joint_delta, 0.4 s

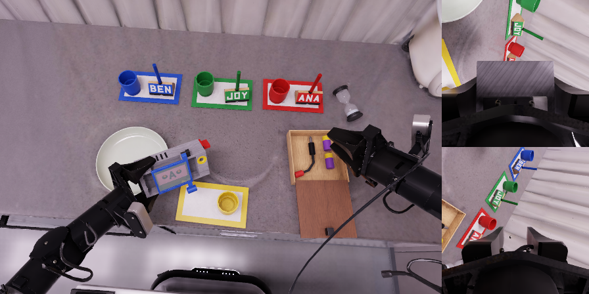R joints -18 78 -73 60 65 5, 362 -236 273, 65 60 -47, 24 43 87, 34. L joints -18 68 -31 63 -19 11, 309 128 154, 76 -56 -34, 49 14 86, 70. Camera 152 -26 762, 35 1 -94, 5 -100 1

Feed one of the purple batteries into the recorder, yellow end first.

R490540454391529469499 L545410556496638379459
